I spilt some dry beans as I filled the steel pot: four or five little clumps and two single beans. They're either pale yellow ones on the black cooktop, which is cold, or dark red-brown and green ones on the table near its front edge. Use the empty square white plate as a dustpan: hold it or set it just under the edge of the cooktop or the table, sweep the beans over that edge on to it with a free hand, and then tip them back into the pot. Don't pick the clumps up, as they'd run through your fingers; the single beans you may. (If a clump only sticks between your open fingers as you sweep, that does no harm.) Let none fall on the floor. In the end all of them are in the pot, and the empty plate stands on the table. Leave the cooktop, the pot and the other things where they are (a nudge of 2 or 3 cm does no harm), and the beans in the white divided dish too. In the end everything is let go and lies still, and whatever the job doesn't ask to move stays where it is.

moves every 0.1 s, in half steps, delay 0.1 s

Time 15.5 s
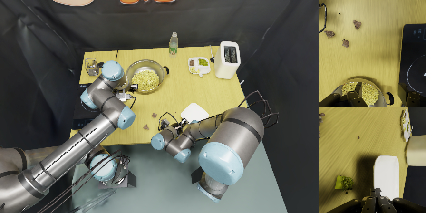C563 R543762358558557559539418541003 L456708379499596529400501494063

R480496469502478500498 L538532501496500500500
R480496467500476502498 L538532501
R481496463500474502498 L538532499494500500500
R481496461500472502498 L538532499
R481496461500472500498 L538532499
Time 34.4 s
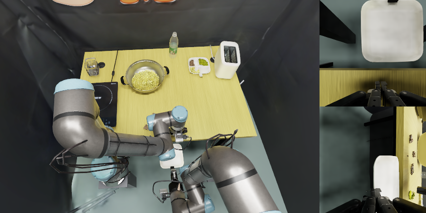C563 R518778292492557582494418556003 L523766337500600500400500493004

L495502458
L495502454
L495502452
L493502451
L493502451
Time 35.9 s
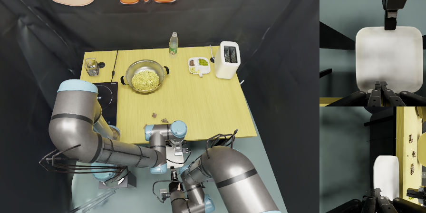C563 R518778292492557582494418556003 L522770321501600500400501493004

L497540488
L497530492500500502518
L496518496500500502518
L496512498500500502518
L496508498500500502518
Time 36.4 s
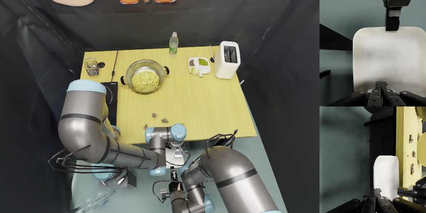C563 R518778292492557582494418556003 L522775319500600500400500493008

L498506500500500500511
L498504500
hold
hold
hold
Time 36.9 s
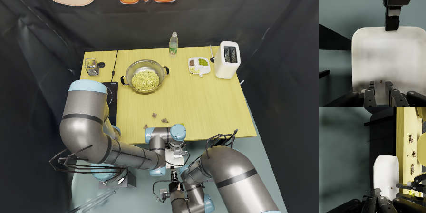C563 R518778292492557582494418556003 L522776319500600500400500493022

hold
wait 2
L501452512
L502406524
L502406524
L503424518
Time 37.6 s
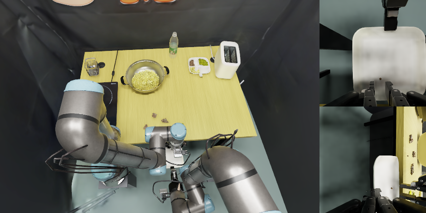C563 R518778292492557582494418557003 L522772320500600500400500493022

L501452512
L502474506
L502488504
L502494502
hold
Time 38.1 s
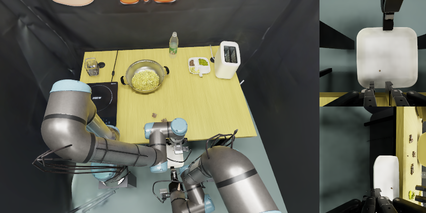C563 R518778292492557582494418557003 L522765322500600500400500493022

hold
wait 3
L487502515
L450506551
L401510593
L357514624
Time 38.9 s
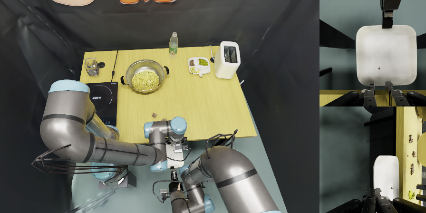C563 R518778292492557582494418557003 L520765324500600500400500493022

L335516631
L348514610
L389510574
L429506541
L461504519
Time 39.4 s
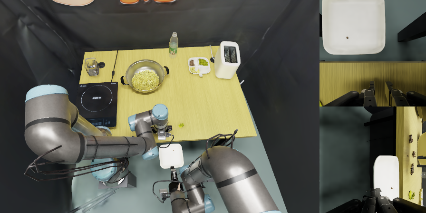C563 R518778292492557582494418557003 L500766341500600500400500493022

L481502509
L490502503
L496502502
hold
hold
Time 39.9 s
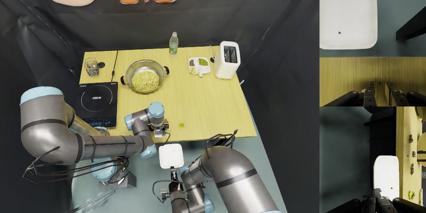C563 R518778292492557582494418557003 L496767343500600500400500493022

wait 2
L500510500
L498520502
L498528502
L496532504
L496532504
L496530504
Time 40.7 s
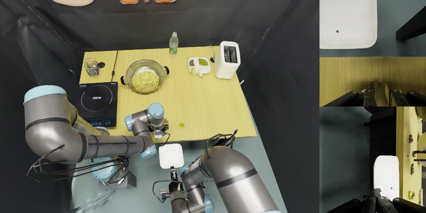C563 R518778292492557582494418557003 L496770343500600500400500493022

L496528504
L498522502
L498518502
L500514500
L500510500
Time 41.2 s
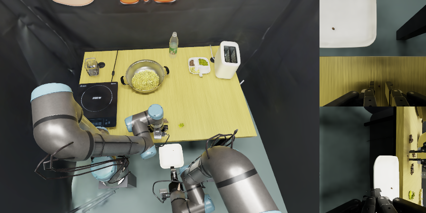C563 R518778292492557582494418557003 L495773344500600500400500493022

L500510500
L500508500
L500506500500500500478
L500504500500500500478
L500504500500500500478
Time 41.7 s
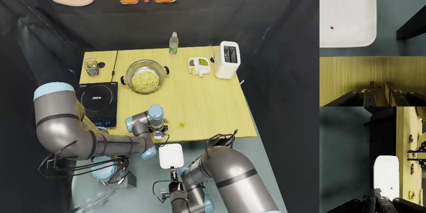C563 R518778292492557582494418557003 L495775344500600500400500493022

hold
L500502500500500502488
hold
hold
hold
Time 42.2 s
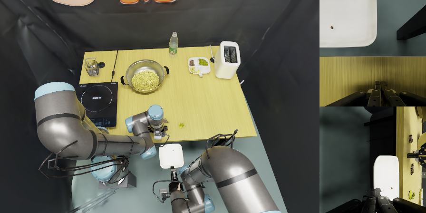C563 R518778292492557582494418557003 L496775344500600500400500493004

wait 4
L498480500
L498460500
L498460500
L502466500
L502478500
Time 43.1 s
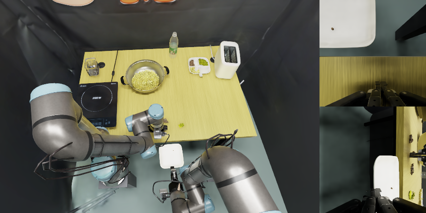C563 R518778292492557582494418557003 L495772344499600499400499493004

L502488500
L502492500
L504496500
L504496502
hold
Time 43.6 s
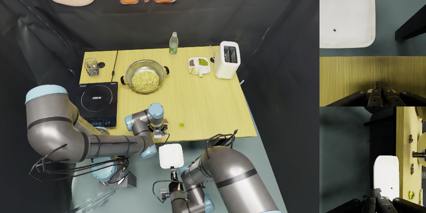C563 R518778292492557582494418557003 L495770344499600500400499493004

hold
hold
L505502490
L511504479
L516504469
L519504461
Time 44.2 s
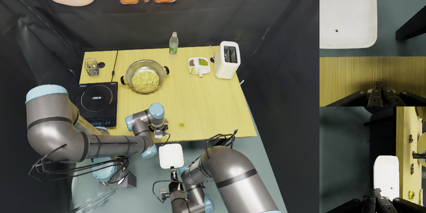C563 R518778292492557582494418557003 L496770343500600500400500493004

L521504459
L523504457
L523506457
L523506457
L518504465
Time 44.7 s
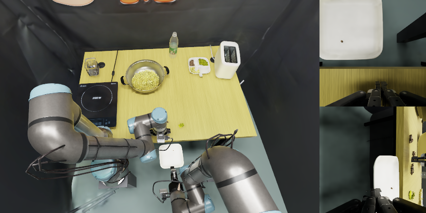C563 R518778292492557582494418557003 L500770337500600500400500493004

L518504465
L518504465
L521504461
L521504459
L523504457
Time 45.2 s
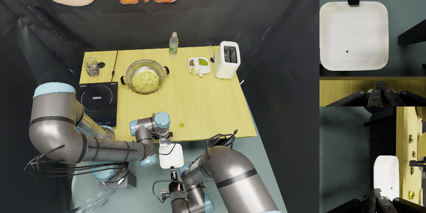C563 R518778292492557582494418557003 L503771332500600500400500493004

L523506457
L523506457
L523506457
L516506465
L516508467
